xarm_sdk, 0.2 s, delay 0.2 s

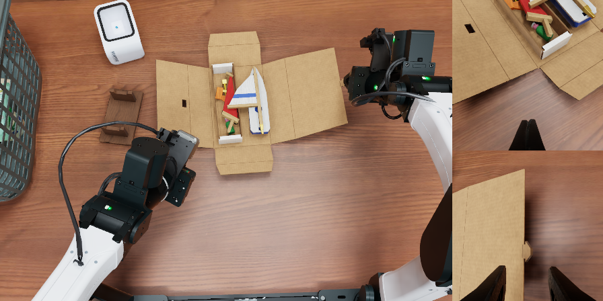R 441 -244 124, 54 19 -82, 5 -98 -20, 30. L 273 113 121, 58 -33 -74, -50 -87 0, 0. Camera 31 32 901, 32 -1 -95, -3 -100 0
right.set_servo_cartesian([440.7, -244.3, 124.4, -166.2, -32.5, -4.7])
right.set_gripper_position(265)
left.set_servo_cartesian([273.1, 113.3, 121.5, -179.7, -42.1, -30.2])
left.set_gripper_position(0)

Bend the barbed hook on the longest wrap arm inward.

right.set_servo_cartesian([459.5, -230.5, 86.8, -166.3, -31.0, -4.6])
right.set_gripper_position(273)
left.set_servo_cartesian([272.9, 113.3, 121.4, -179.7, -42.1, -30.2])
